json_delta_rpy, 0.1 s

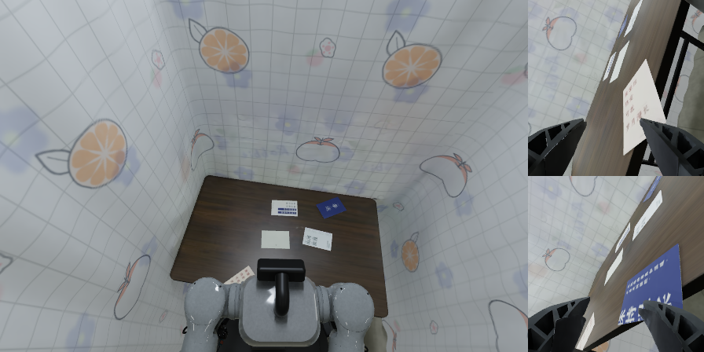R 3 -211 57, 92 39 -11, 8 -44 -89, 53. L 51 194 55, 88 -44 -17, -32 -30 -90, 53. Camera -98 48 1220, 56 0 -83, 3 -100 1

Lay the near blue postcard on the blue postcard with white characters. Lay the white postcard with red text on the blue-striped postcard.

{"right": {"position": {"x": -4.0, "y": -2.0, "z": -5.5}, "rotation": {"roll": 2.7, "pitch": 1.0, "yaw": -2.4}, "grip": 0.65}, "left": {"position": {"x": -3.6, "y": 1.1, "z": -7.2}, "rotation": {"roll": 2.7, "pitch": -1.7, "yaw": -0.6}, "grip": 0.65}}
